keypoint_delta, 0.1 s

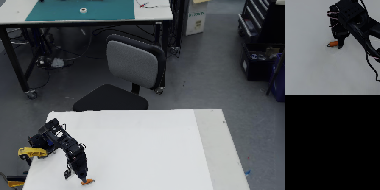R -232 901 525, 5 99 -10, 30 -11 -95, 39. Camera 949, 0 67 74, 100 1 0

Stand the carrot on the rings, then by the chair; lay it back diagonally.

R498514502503499492499501508
